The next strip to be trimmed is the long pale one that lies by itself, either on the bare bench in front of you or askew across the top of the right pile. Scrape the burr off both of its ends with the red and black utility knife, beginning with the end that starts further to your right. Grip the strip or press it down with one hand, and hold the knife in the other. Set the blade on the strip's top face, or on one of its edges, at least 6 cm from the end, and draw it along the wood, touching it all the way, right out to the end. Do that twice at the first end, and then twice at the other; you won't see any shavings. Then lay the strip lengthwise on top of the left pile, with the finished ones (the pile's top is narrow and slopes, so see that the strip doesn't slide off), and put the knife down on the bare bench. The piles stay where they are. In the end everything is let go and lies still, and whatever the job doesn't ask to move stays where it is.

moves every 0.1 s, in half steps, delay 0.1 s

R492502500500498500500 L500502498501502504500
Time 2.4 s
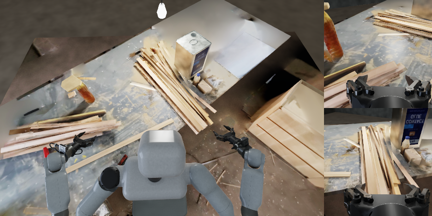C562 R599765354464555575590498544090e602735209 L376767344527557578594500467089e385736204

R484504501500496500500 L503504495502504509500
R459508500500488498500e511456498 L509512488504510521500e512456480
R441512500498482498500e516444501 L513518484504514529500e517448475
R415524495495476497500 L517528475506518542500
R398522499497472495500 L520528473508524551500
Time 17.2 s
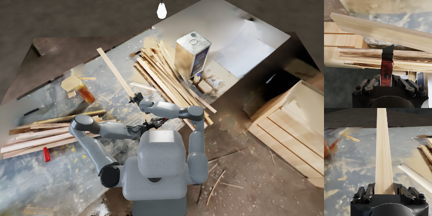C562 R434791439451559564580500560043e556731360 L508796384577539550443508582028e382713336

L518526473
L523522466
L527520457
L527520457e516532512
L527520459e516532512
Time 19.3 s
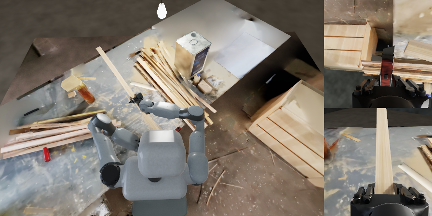C562 R435791437450559563579500562043e561730359 L525806359577539550443508582028e397728346

R586504489499490496490 L467436464
R621504488499486496490 L450432496500492498490
R640506484497482493490 L438436532500486498490
R656508488497484493490 L429448575502480500490
R656504486497486493490e621448439 L429456596502478500490
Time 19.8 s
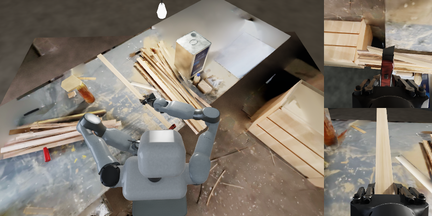C562 R461792432442562553567499574043e584725351 L511792364572539557435508576028e386717339

R657506484495484493490e610446433 L427462607502478498490
R654502485497484493490 L424462611502478498490
R656504488497486493490 L423462615504476501490
R653506481497484493490 L425460613504476501490e465484460
R653504483497486493490 L423464613502476498490e470490465
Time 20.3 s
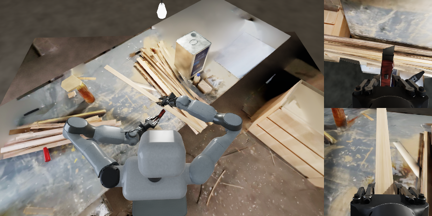C562 R495794424437567539552499586043e607716335 L492783391559538571421508561028e375709329

R654502487497486495490 L421464614502476498490
R652504485497486495490 L423466615504478501490
R654506485497486493490 L423464615504476499490
R650504484497486495490 L419468614502476498490
R648502486497486495490 L421468614502476500490
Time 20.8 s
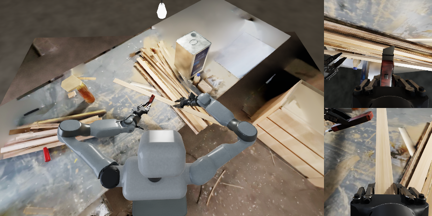C562 R530795418434571526535499594043e619713320 L473775419544536582410509543028e372706325

R646504484495486493490 L419468616504476501490
R644506483495486493490 L423468615504476501490
R623504487497488495490 L437480614502478500490
R606506490498490498490 L456488615502480500490
R571504492498494498490 L495512593502486500490
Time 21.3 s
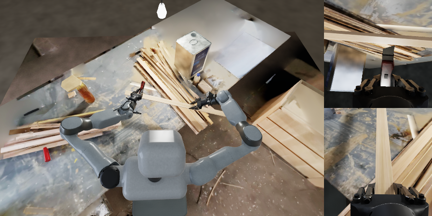C562 R561795413434574513520500598043e622712315 L457770448526535590403509525028e376706330

R550506494496498497490 L528528573502492500490
R522504494 L534530542
R508504500 L519518526
R498504498 L505506515
R500502498 L503502505
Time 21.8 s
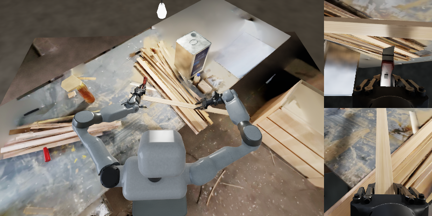C562 R568795413435575512519501598043e622712315 L463775458523535591403508522028e386709339

R500502498 L498498502
R501504496
R501504496
R501504496
R500502498
R500502498
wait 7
L500512502
L502526502
L500540502
L496544501
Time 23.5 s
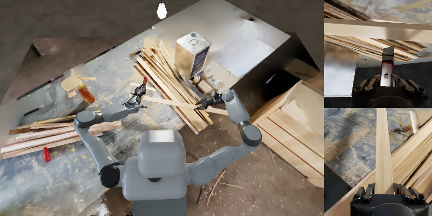C562 R568796412435575512519501598043e622712315 L463779459523534591403509521028e386711339

L476532505
L463520509
L451512510
L449512510
L451510508
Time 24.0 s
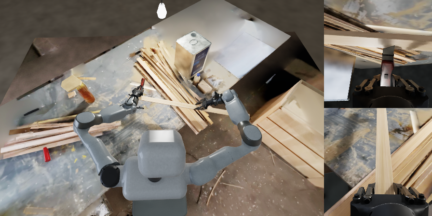C562 R568796412435575512519501598043e622712315 L454783461523534591403509521028e384714338

L449510510
L449510508
L449512508
L453512509
L458512507
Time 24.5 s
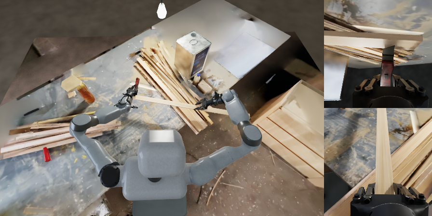C562 R568796412435575512519501598043e622712315 L442785463523534591403509521028e380714334

L462510506
L464510505
L464510505
L462510506
L474490505
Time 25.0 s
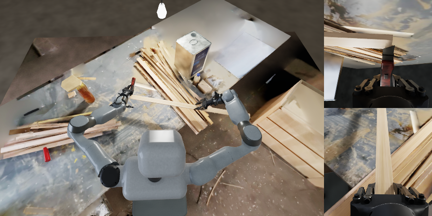C562 R568796412435575512519501598043e622712315 L433786465523534591403509521028e378715332

L487472501
L529472496
L562486488
L607498477
L624496475
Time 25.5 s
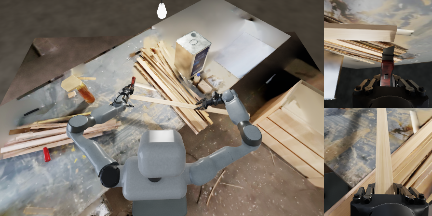C562 R568796412435575512519501598043e622712315 L440782463521535591402508520028e379713334

L624498475
L609500478
L568512486
L539522490
L496530497
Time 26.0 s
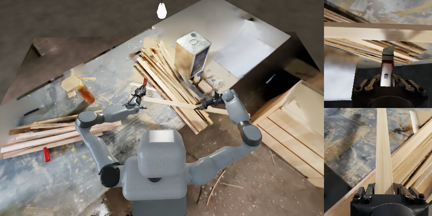C562 R568796412435575512519501598043e622712315 L462783459523534591403509521028e387713340

L481528502
L462520506
L451514510
L449512512
L451512508
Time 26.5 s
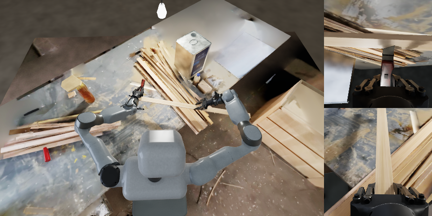C562 R568796412435575512519501598043e622712315 L454787461523534591403509521028e385716339

L451514508
L449514508
L449512508
L451512508e490496490
L458512507e493496492
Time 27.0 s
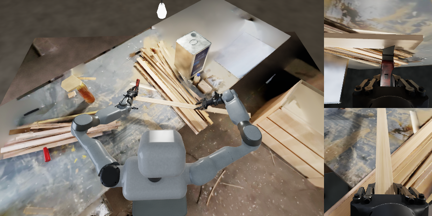C562 R568796412435575512519501598043e622712315 L442789463523534591403509521028e381716335

L461508508
L464506507
L464508507
L468510506
L471510504
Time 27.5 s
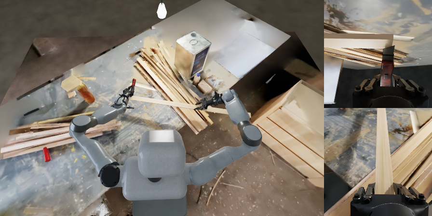C562 R568796412435575512519501598043e622712315 L433790465523534591403508521028e379716334

L484508501
L494506499
L500506498
L500506498
L500504498
L500504498
L500504500
L500504500
L500504498
L502504498
L502504498
L502504498
L502504498
L494504501496502501490
L485502503492502500490
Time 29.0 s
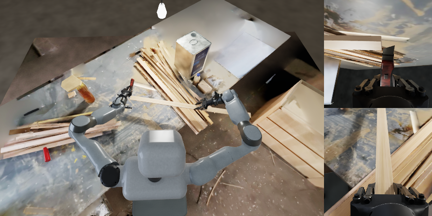C562 R568796412435575512519501598043e622712315 L431792465523536590403508522028e378716333

L457500511485500503490
L439504518481498504490
L421532524476498505490
L415564525472500506490
L415590525472498508490
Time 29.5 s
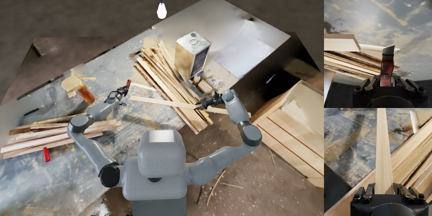C562 R568796412435575512519501598043e622712315 L418800468523554581403510521028e380716334

L421600524476496507490
L439594518482498507490
L448586514487498505490
L470568508493498503490
L485556505
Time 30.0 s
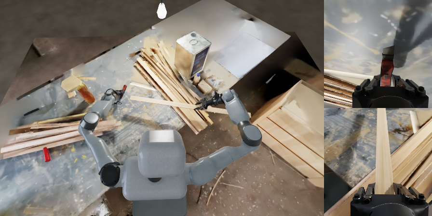C562 R568796412435575512519501598043e622712315 L405823472520567571402509519028e389725341

L494538501
L498522502
L497506504500500500528e512498509
L500502502500500500528e511492508
L500500500500500502524
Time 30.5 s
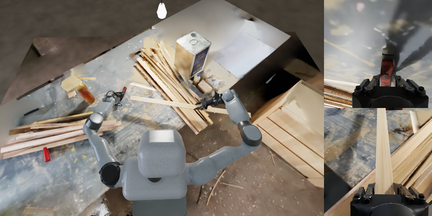C562 R568796412435575512519501598043e622712315 L404828472520567571402509518049e392730343

L500500500500500500507
hold
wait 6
L499488496
L499476494
R488500500 L494442489
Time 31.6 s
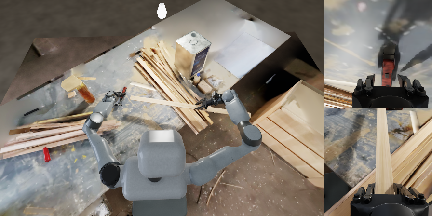C562 R568796412435575512519501598043e622712315 L405826472520567572402509518055e390725341

R476500499 L493418482
R446496497502496500490 L500390471498494500500
R423494496502492502490 L510380461494488499500
R391492494500490502490 L529380447488476498517
R374492496500490502490 L537386438486466497517
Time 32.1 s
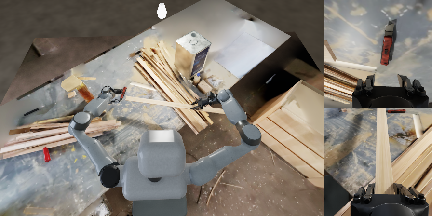C562 R554795412435575511517501598043e620712318 L402800464509571570400509504060e381707334

R361490491502486502490 L558402428481456494511
R363492492502486502490 L561418423477446495500e517436495
R363494490500488502490 L569436423477446495500e538446516
R363496490500488502490 L564444428479444494500
R361494489500486502490 L556460428478440489500
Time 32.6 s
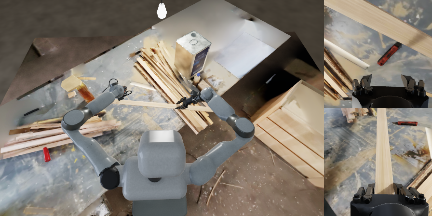C562 R521793412432573506509500600043e612710329 L414781444481584551413510452071e384693333

R361494489500486502490 L555464430480440488500
R361494489500488502490 L551472431482438486500
R361496489500488502490 L551478433483438484500
R364496488500488500490 L549486433484438480500
R365496490500488500490 L549492433486438479500e535472509
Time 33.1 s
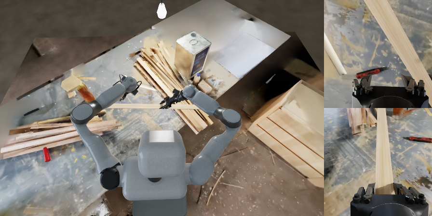C562 R488791410431572499500501600043e598710343 L428775424474594520456507411071e395688339

R381494492500488502490e431516547 L544496436488442481500e530466502
R399496493500490502490e439518538 L537494442491446486500
R434500494 L529500451491454486500
R456502495 L527502459493466486500
R480502500 L516500473496476491500e508474491
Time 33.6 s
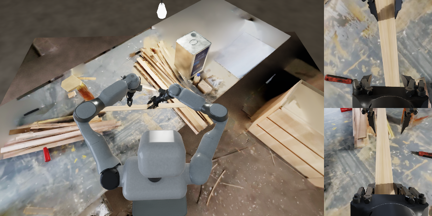C562 R467790409430572495493501600043e585711351 L438776409484599502502502400071e399684340

R492502500 L510500482497486495500e516464491
L497496495
hold
hold
hold
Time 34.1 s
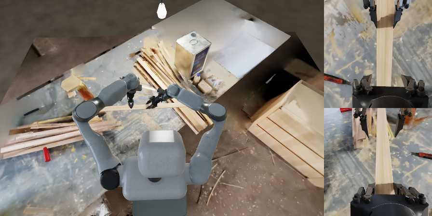C562 R466790409430572495493501600043e584712352 L439776407486599499508500400071e400681339

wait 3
L500514502500502500491
L499530504500502500491
L498554502498502498494
L493570503e512508511
L494560499e519494508
L490538500
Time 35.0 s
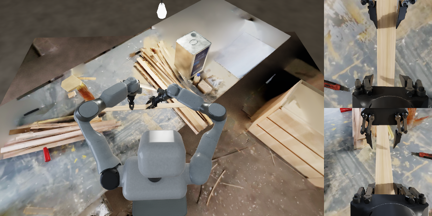C562 R466790409430572495493501600043e584712352 L439788408487599499507500400063e401684341

L496516501502502502460
L500508498500502500460
L500502498500500500460
L500500500500500500460
L500500500500500500460
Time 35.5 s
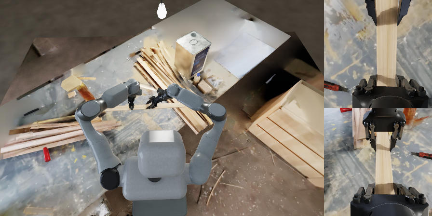C562 R466790409430572495493501600043e584712352 L438790408486599500506501400043e402684342

L500500500500500500460
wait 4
R500500500500498500528
R500500500500498500528
R500500498500500500525
R501502496500500500508
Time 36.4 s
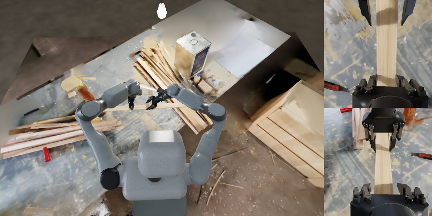C562 R466789410430571495493501600069e584712352 L438790408486599500506501400043e402684342

hold
R504502499
R504502499
R504502499
R508492500
R512484500
R524458501 L491500496
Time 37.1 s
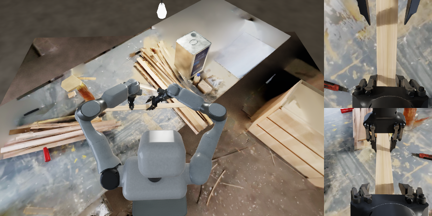C562 R467788409430571495493501600070e586710351 L438790408486599500506501400043e401683341

R536438501 L477502493e504474489
R566432497 L448502487e487466475
R592440491 L420498481
R616460483 L396504470502496500490
R625474479 L385506466
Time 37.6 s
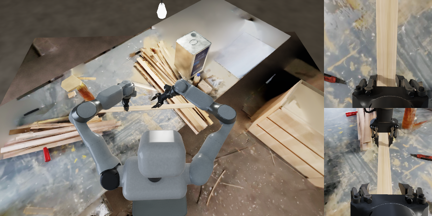C562 R484774406430571494492501600070e597705343 L423791404486599501507502400043e395679334

R628482476 L377506462502498500490e437484440
R625480477 L379504464e444484437
R608482480 L377502462502498500490
R591486484 L375504464
R560492488 L377504464502496498490
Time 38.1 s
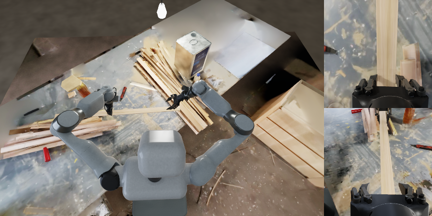C562 R511770400430571494492501600070e612704329 L390793395486599502508503400043e379678319

R538496494 L377504464
R518498493 L377504464502496500490
R509500498 L374504466
L374504466504496499490
L372502465e458534438
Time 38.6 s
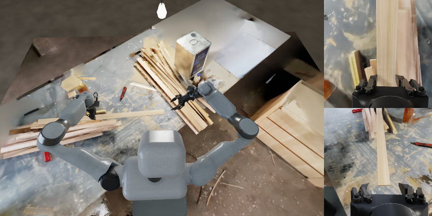C562 R516769399430571495493501600070e616704324 L358794385487599504510505401043e367683304

L372502465
L374502468502496500490
L372502467504494501490
L370502465504494501490
L369502464
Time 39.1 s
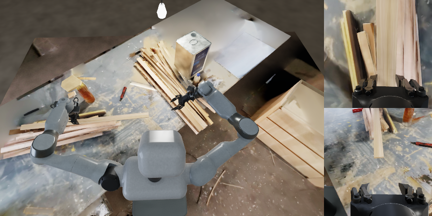C562 R516769399430571495493501600070e616704324 L326796376487599505511507401043e359691293

L368500466
L368502466504494501490e490536500
L367502464504494503490e492538509
L384502470504494503490
L401498475
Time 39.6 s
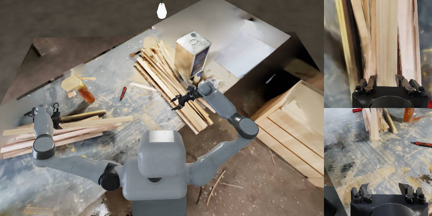C562 R516769399430571495493501600070e616704324 L295798367487599507514509401043e357698293

L432496484
L453496492
L480496500
L492496500
L499496504
